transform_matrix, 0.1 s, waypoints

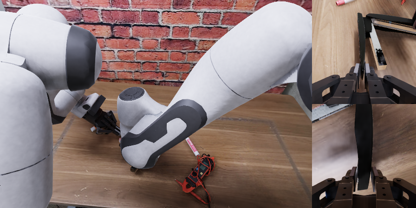R 350 113 64, -2 -1 -100, -41 -91 2, 21. L 495 216 59, -14 -75 -64, -98 20 -1, 7. Camera -19 49 701, 74 0 -67, 3 -100 3
right matrix: 0.910 -0.414 -0.023 0.350 -0.414 -0.910 -0.007 0.113 -0.018 0.016 -1.000 0.064; gripper: 0.021
left matrix: -0.132 -0.981 -0.145 0.495 -0.629 0.196 -0.753 0.216 0.766 -0.008 -0.642 0.059; gripper: 0.007

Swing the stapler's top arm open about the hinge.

right matrix: 0.995 -0.104 0.000 0.342 -0.104 -0.995 0.003 0.081 -0.001 -0.003 -1.000 0.075; gripper: 0.000
left matrix: -0.119 -0.983 -0.143 0.493 -0.629 0.186 -0.755 0.214 0.768 0.000 -0.640 0.058; gripper: 0.000
